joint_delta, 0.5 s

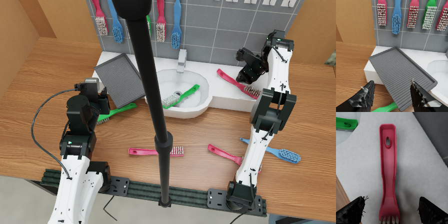R joints -8 132 131 -78 -25 -64, 488 -255 169, 24 39 -89, 85 -53 -1, 57. L joints 6 28 34 -21 0 -1, 257 275 284, 96 10 -25, 10 -99 1, 45. Camera -210 -34 981, 51 7 -86, 13 -99 0

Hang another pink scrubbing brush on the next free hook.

R524505437574490520499 L501499500500500500501
